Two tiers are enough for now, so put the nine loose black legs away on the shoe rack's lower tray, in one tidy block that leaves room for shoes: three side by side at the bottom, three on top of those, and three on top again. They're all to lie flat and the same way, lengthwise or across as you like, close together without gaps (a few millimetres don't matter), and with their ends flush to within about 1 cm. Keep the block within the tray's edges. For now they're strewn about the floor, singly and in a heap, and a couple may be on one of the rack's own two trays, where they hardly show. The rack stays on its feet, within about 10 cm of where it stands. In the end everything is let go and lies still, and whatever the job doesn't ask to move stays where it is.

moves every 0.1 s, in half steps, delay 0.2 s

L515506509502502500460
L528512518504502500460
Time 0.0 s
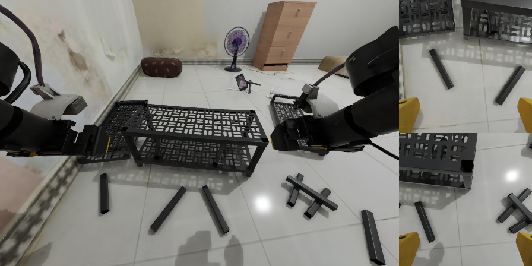C540 R563559308497587549600501504094 L431561303499588548600498505094

L545520530506502501474
L557522535508500501492
L561524535508498501500
L561524533510494501500
L553522530510492501500
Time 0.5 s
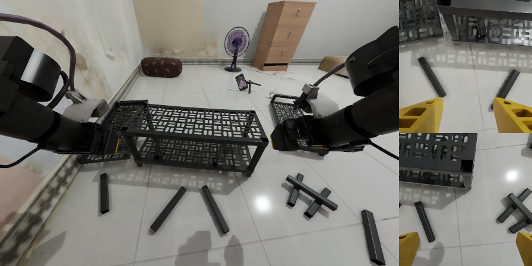C540 R563559308497587549600501504094 L441567310503587550600498498047

L552522528510490499500
L553524530510490501500
L557528531510492501500
L534520523506492501500
L534526523506490501500
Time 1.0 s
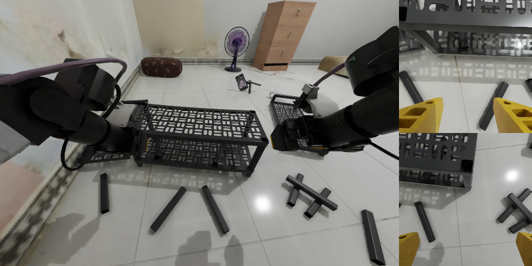C540 R563559308497587549600501504094 L456573317504583556600499495047

L544530528510492501500
L561538531510494501500
L538530519504494502500
L538530519506492501500
L546528524512492501500
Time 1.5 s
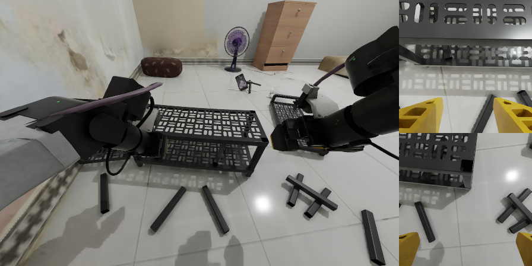C540 R563559308497587549600501504094 L467580322504581559600500494047

L560536527514496501500
L538532517506494501500
L535532515508494501500
L546530520514494499500
L562540521516496499500
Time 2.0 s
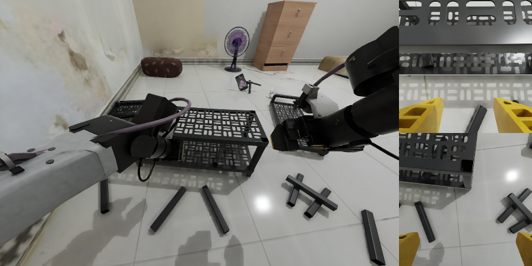C540 R563559308497587549600501504094 L477586326505576565600500493047

L539534513510494501500
L537536511512494501500
L544532516520496498500
L557542515520500498500
L559552511522502500500
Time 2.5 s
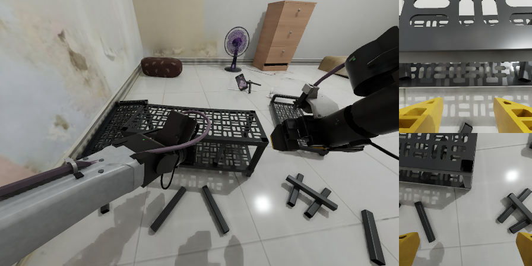C540 R563559308497587549600501504094 L490592331509567574599498490047

L559552511528504498500
L543538507532512499500
L526530502530518502500
L523536486527522506500
L534550471525528508500
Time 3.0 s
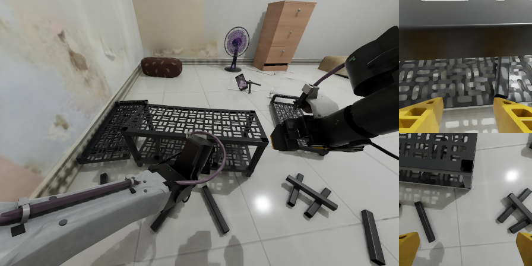C540 R563559308497587549600501504094 L503600333519547586598494481047

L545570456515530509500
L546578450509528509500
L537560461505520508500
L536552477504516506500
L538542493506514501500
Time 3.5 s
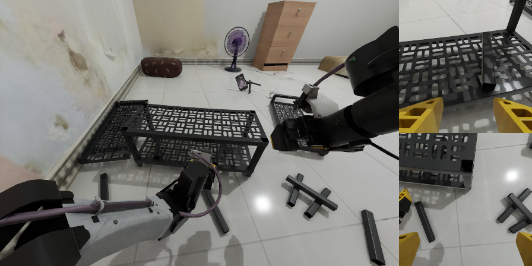C540 R563559308497587549600501504094 L509611327532535588594499466047

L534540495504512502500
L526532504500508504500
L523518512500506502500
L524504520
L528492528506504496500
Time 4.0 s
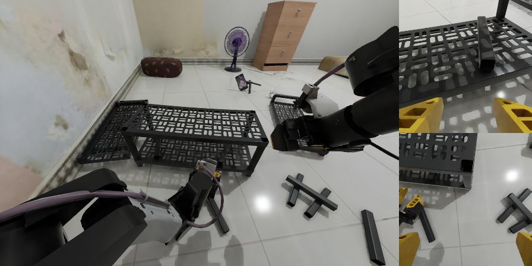C540 R563559308497587549600501504094 L513620326535536587593501462047

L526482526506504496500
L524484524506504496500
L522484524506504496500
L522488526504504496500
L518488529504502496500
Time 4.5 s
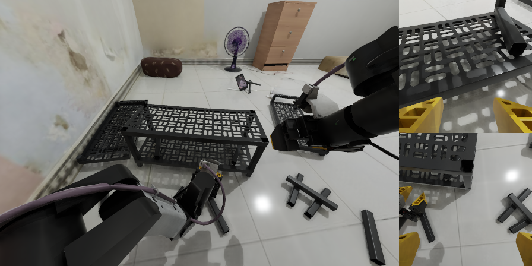C540 R563559308497587549600501504094 L516621328536535586592501461047

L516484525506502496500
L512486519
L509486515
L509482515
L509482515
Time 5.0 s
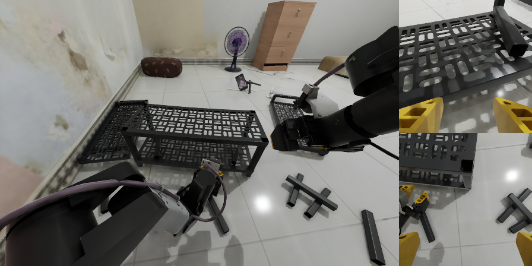C540 R563559308497587549600501504094 L517622330537535586592501460047

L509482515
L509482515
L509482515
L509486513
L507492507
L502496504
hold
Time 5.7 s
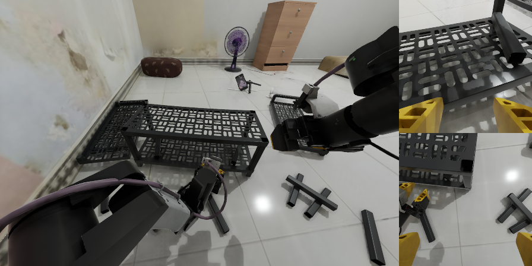C540 R563559308497587549600501504094 L518620332538533586592500460047

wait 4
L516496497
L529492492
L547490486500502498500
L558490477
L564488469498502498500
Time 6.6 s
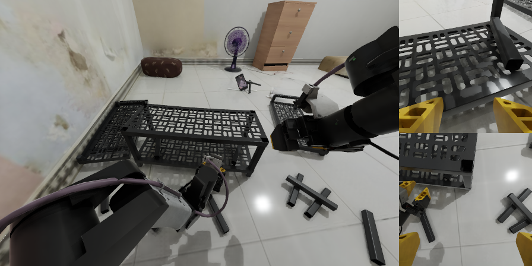C540 R563559308497587549600501504094 L522618332540532586591500458047

L561486465
L540490475
L528498500500494496500
L518508523500492498500
L516514527498494498500
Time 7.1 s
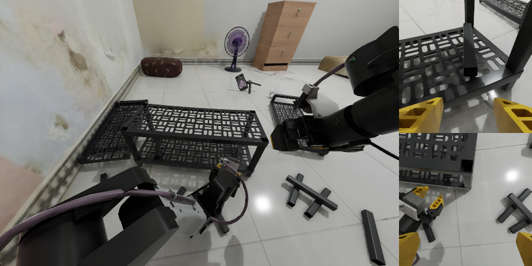C540 R563559308497587549600501504094 L534614327544531584589499454047

L512514523498494500500
L506510524498494500500
L504510522
L502510520
L501512512
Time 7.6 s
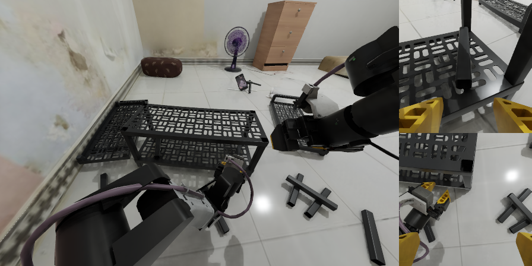C540 R563559308497587549600501504094 L538616332544530585589499455047

L501512512
L501512512
L501512514
L501512510
L500510504
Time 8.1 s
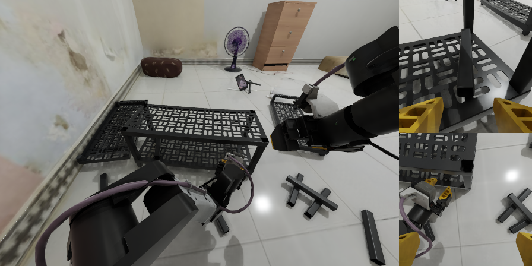C540 R563559308497587549600501504094 L539616335543530585590499456047

L500510500
L500510500
L500508500
L498510498
L498510498
L498510498
L498510498
L498510498
L498510498
L500508498
L500506498
hold
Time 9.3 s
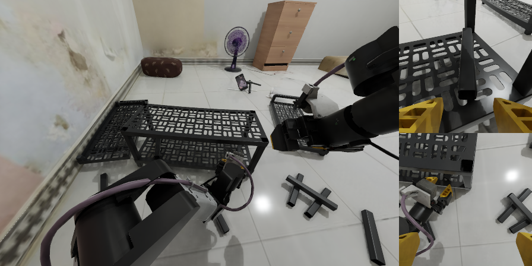C540 R563559308497587549600501504094 L539617336542531585590499456047

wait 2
L505502510
L508504519
L510504525
L508504525
L507502517
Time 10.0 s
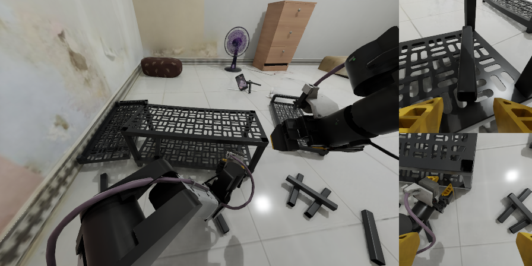C540 R563559308497587549600501504094 L540618338541531586590499457047

L509502515
L509502515
L507502515
L505502514
L505502514
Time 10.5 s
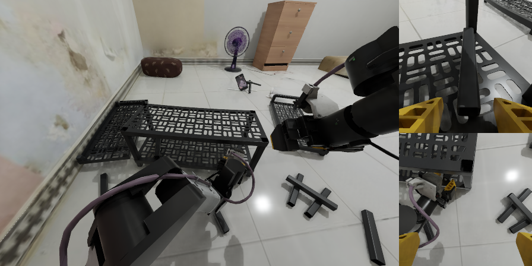C540 R563559308497587549600501504094 L542619342541531586590499457047

L507502511
L505502510
L502500506
L500500504
hold
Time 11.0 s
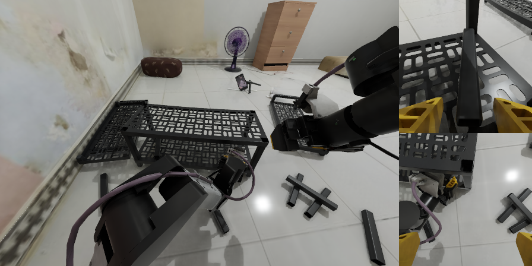C540 R563559308497587549600501504094 L543620343541532586590499457047

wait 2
R500500500500500500460 L500498502502500500460
R500500500500500500460 L500498502502500500460
R500500500500500500472 L500500502502500500477
R500500500500500500491 L500500502502500500480
L500500502502500500480
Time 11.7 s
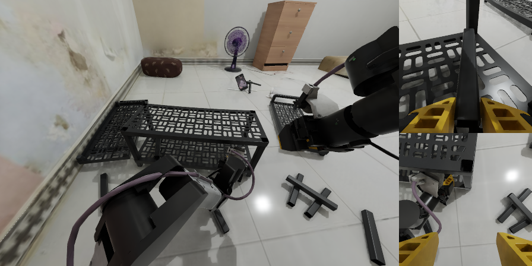C540 R563559308497587549600501504051 L543619344541531586590499457022

L500500500502500500480
hold
hold
R516508503500496500500 L499492484
R530516504500492500500 L498486470
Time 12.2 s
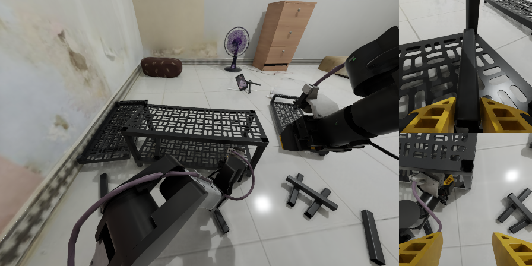C540 R563559308497587549600501504047 L543620344541531586590499457022

R551530508500486502500 L497486442
R561536511502478502500 L489484421
R541528511502478502500 L492484430
R539530509506474501500 L489484435498498502490
R547532510508472503500 L481482437
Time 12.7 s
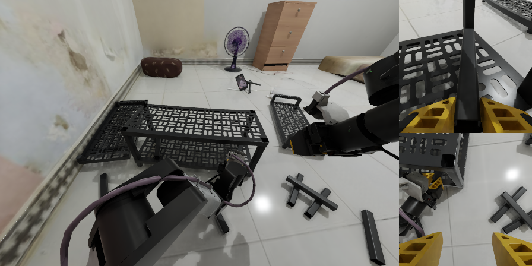C540 R574564308495588547600503506047 L543620336543532585589500455022

R559540507508472503500 L474482430500494500490
R559544507508468503500 L460472447502490498490
R559544505510466505500 L443464471502486496490
R561544505512466503500 L431456488503482494490
R541530509512472503500 L445456492503484494490
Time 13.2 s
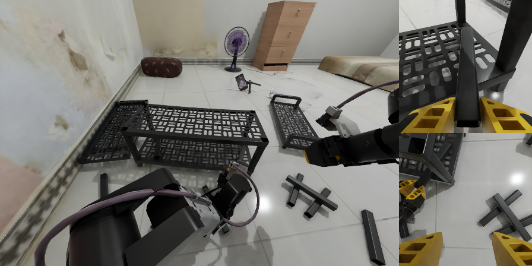C540 R587573308487587547598505517047 L539619326541534585590501456022

R539534505514472503500 L432456502503480494490
R544536502516474503500 L418460507501478494490
R558548499516474503500 L404464508501476494490
R542540501512478503500 L422468506501480494490
R540540499514476503500 L427478494502480496490
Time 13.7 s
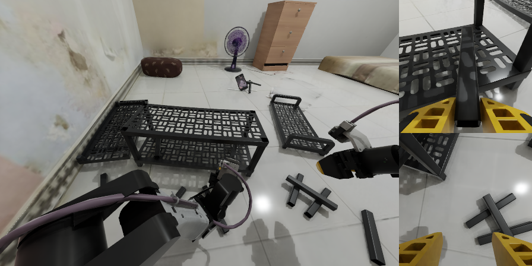C540 R599582308479584549595507529047 L528615327534533588593500464022

R546540498518476501500 L426486482502482496490
R558550495518476503500 L416490475500480496490
R542540497516480503500 L430486482502482496490
R542540497518480501500 L435478485503482494490
R548536496520478498500 L432480484505482494490
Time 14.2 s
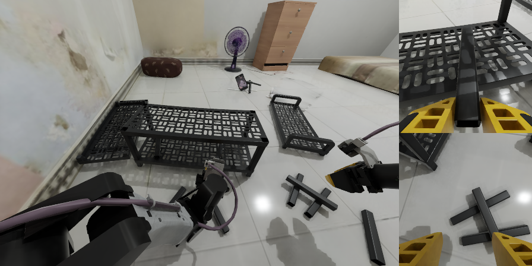C540 R609593305471581550592509539047 L516615325526534590596500472022

R559548491522478500500 L424480480505480494490
R548534498518482499500 L438482483504482496490
R548528498522482496500 L438482481504482496490
R554526498526482494500 L434484479504482496490
R558532495524484494500 L430488478504482496490
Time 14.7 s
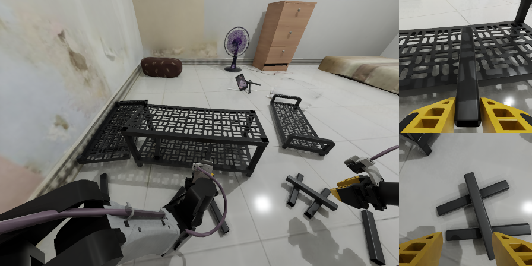C540 R617603302464577552587508549047 L507614323520533592598499479022

R549544492522484496500 L432490480504482496490
R538540497520486494500 L438490479504482496490
R534534499520488494500 L442490481504484496490
R526528502516492495500 L451492490504486496490
R525524506514496495500 L458494497504486496490
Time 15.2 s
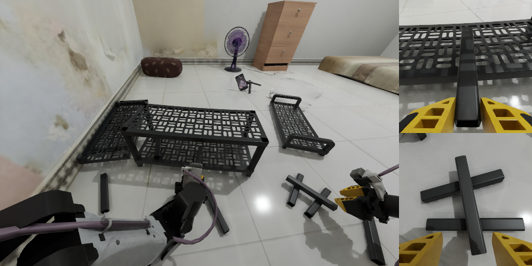C540 R624614299458572555583506556047 L497615320513534593599500486022

R521520506512498495500 L464498499504488496490
R514518505510500497500 L468500499504490498490
R510516503508500499500 L472506496502492500490
R504518502506500501500 L476512496500494502490
R502522502506500503500 L478516498498494502490
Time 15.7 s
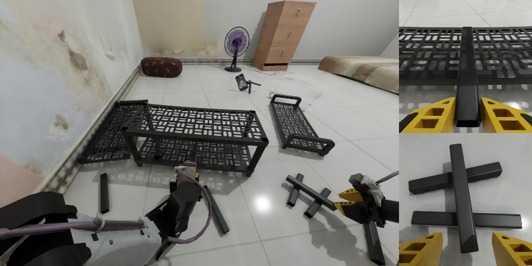C540 R628618300460572557582500558047 L493613322511531595599497490022

R500524502506502503500 L480516500496496502490
R500524500504502504500 L484514499
R500516500504502506500 L488510497
R500510500504502506500 L494506495
R502508500504502504500 L496502494
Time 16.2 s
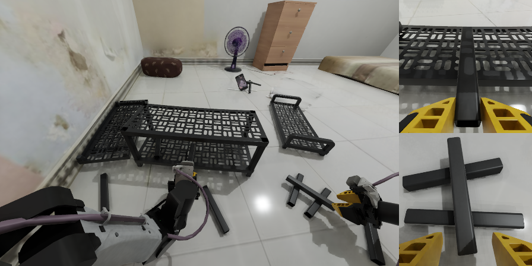C540 R628621300460572557581499558047 L491616323508532594600498492022

R502504502504502504500 L494500495
R502504502504502504500 L494502495
R502504502504502504500 L494502495
R502504502504502504500 L494502495
R502504502504502504500 L494500495
R502504500 L494500495
L496502494
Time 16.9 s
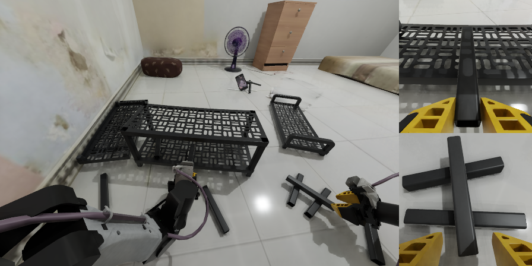C540 R627622300459571557582500558047 L491616323508532594600497492022

L495502492
L496502494
L494502495
L495502492
L495502492
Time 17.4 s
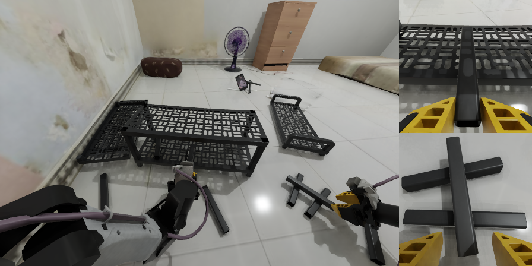C540 R628622300459570559582500558047 L491616323508532594600497492022

L493502493
L495502492
L495502492
L495502492
L495502492
L493502493
L496502494
L495502492
L495502492
L494502495
R500512498 L494506500500498502490
R502520496 L495510506
R500520494 L495512508500500504490
R500518494502500502500 L495510510
R500516496 L499506512
R500516498 L501506514
R498516498 L503506514
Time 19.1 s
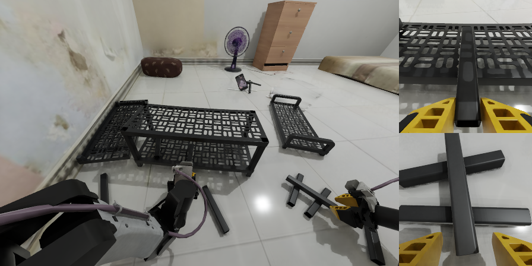C540 R628626299459569559582499557047 L490618324507532594600498493022

R498516500 L503500518504502502490
R498512500 L505498516
R496510500 L505498512
R496506500 L507496507
L504496506
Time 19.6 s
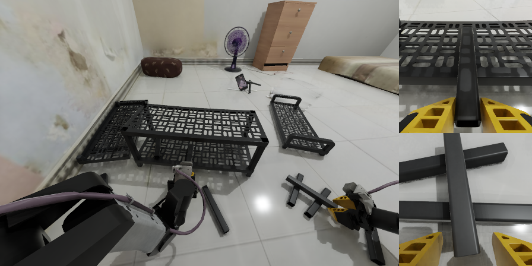C540 R628629299459569559582499557047 L489620326507532595600499493022

L504496506
L504496506
L504496506
L504496506
L504496504
L504496504
L502496502
L502496502
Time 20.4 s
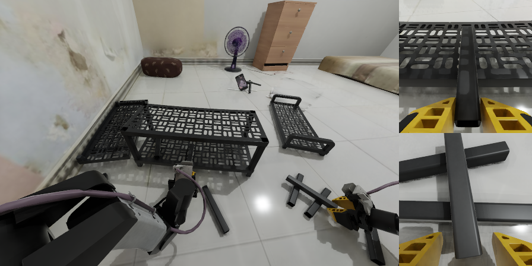C540 R628629299459569560582499557047 L490620327508531595600500492022

L502496502
L502496502
L502496502
L500496502
L500496502
L500496502
L500496502
L500496502
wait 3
R502500500500500500460 L500498500500500500525
R500500500500500500460 L500498500500500500525
R500498500500500500475 L500498500500500500520
R500498500500500500478
R502498500500500500478
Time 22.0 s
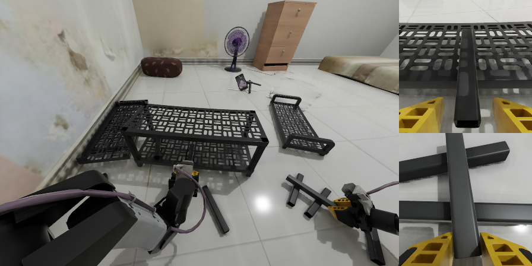C540 R628629299459569560582500557023 L490620327508531595600499492046

R502498500500500500478
R500480500 L501492482
R500462500 L499486466
R488438503492498497490 L495474440
R483414507487496491490 L489472419
R495416508491496485490 L487484435
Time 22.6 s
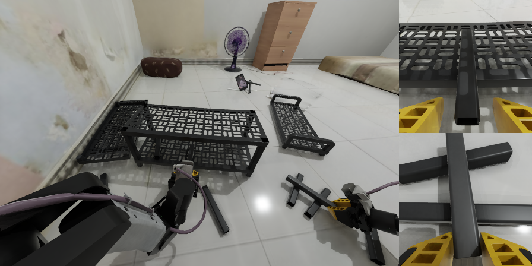C540 R626629298455568558582505557023 L490618324509531594600500490046

R485410511484494479490 L469484442498490496500
R470414506474494480490 L451490440494486499500
R464420503472496482490 L451486440496486496500
R462426501470498478490 L437488463495482492500
R459434493468500479490 L418506481487478493500
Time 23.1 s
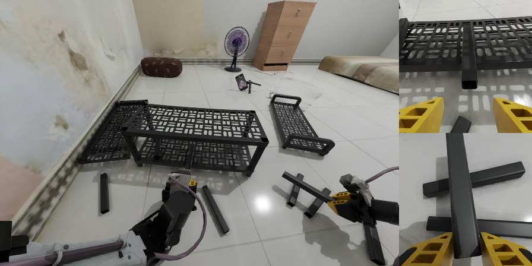C540 R618617300455575547579509561023 L487613312508534594600501491046

R449438490464500481490 L405514488483476493500
R459452487473500484490 L429514492487484493500
R459458487472502482490 L437516485487486491500
R453460484470502482490 L432526478483488493500
R439452485468502479490 L418526475481484492500
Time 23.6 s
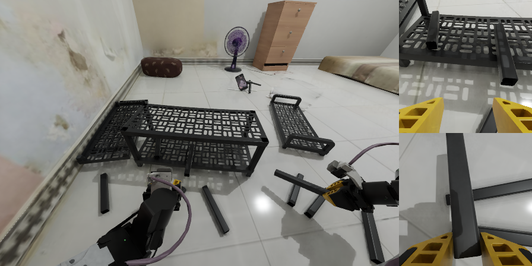C540 R610609300460586533577512562023 L472612311496542591600500505046

R457456488476504480490 L442520481487488491500
R457458486476506478490 L446522476485490493500
R451462484474506476490 L437528467481488494500
R437458485472504474490 L425526464481484494500
R457460488480506476490 L450520474489490493500
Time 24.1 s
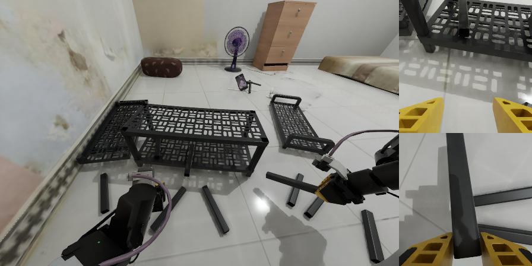C540 R599604300467593517577516562023 L456614307486552584599499517046

R457462488482508473490 L451526468488490495500
R447464488481508469490 L442534459482488496500
R429460492479506468490 L430534454480484496500
R451462490488508471490 L453528466486490495500
R455466492492512471490 L459524463486492495500
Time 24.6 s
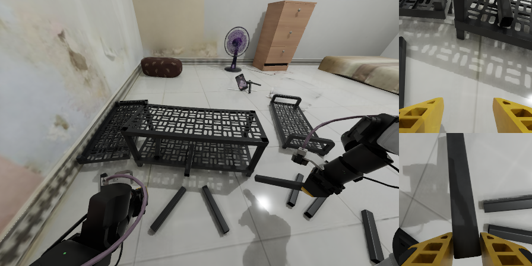C540 R584600301478598504576515563023 L441615301477560577595497531046

R447468494493512468490 L454522454484490495500
R430466498493510466490 L442516449484486497500
R451468494498512472490 L461508467490492497500
R455470494502514472490 L468506473492494497500
R452470496506514471490 L465508469490492497500
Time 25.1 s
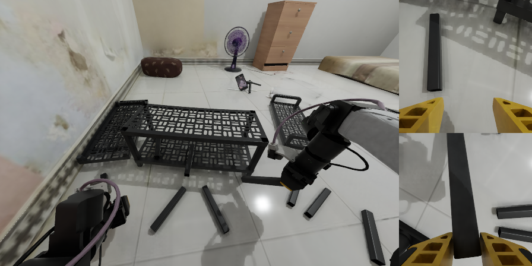C540 R570597303491600497577509563023 L429617291469567567590498544046

R434468497508510471490 L455506466490488497500
R455470496508512475490 L470500480494492499500
R457470492510514475490 L482506501
R451468494514514475490 L485516515500502500500
R435466495518512474490 L481530518
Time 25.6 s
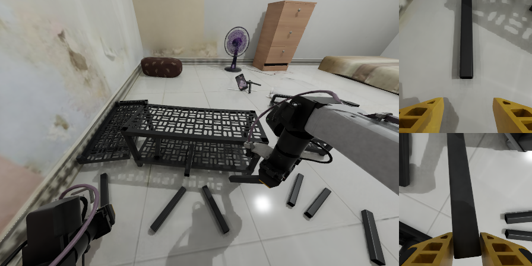C540 R557595304503600496578500563023 L421619285464572559586500551046

R457466495518512478490 L491536507494502497500
R459466495522516480490 L498542498492502497500
R452464496526516480490 L502544498494502497500
R435464493528514480490 L500546500494502497500
R458464497527514484490 L501542494492502497500
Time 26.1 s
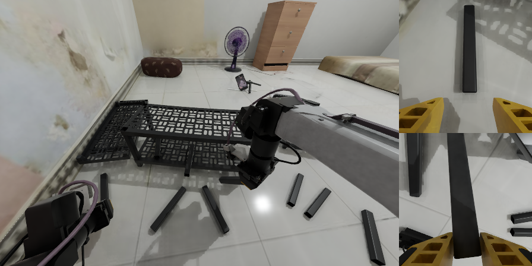C540 R541595302513599500577490563023 L418621290463571561586500552046

R460466499531518483490 L503538492492502497500
R452466498535518483490 L503534494494502497500
R433468495537516483490 L504534496
R456470502533516487490 L505532492
R456476506537522485490 L507532487494500497500
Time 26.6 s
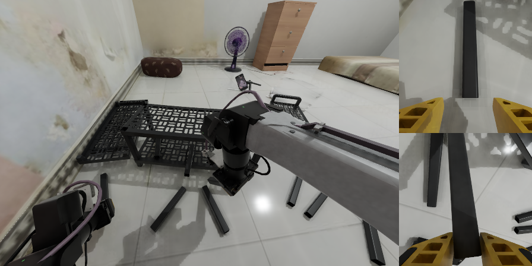C540 R527594297522597510576477561023 L416624291464571560586500551046

R450478504545524484490 L507528485
R448480504543520484490 L507522487
R455480510551524486490 L507522487
R459480517559528485490 L507522487
R462482523565528485490 L507522487
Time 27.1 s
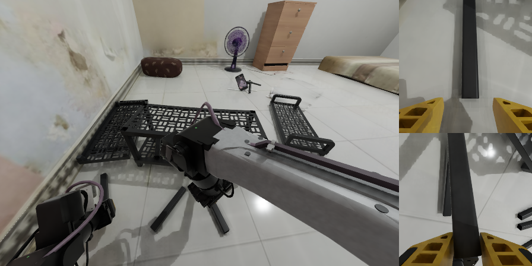C540 R515596293532592522577461551023 L417626291465573559586500551046

R466484531567528484490 L507522487
R475482540571528488490 L507522487
R480480546573524490490 L505516492
R482478552576520492490 L502508498
R484480553575518490490 L502504500
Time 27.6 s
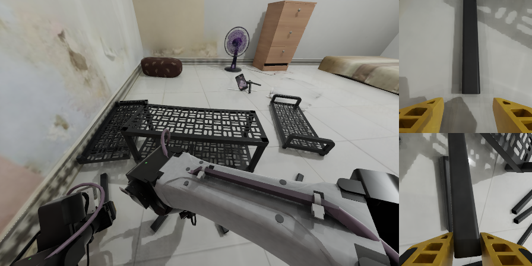C540 R508601294548578541575440527023 L417628290465574558586501551046

R483486556576514492490 L502504500
R481486556576510496490 L502504498
R472486550575506506490 L502504498
R463490543574504516490 L502504498
R458492530561504531490 L502504498
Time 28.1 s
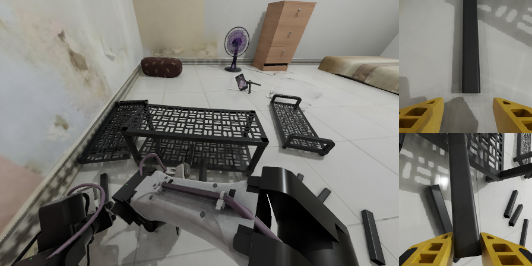C540 R506605300559557558571430497023 L417628290465574558586501551046

R459494519547504540490 L502504498
R463490519532504546490
R469486519520504547490
R476476524512504549490
R480466530506504550490
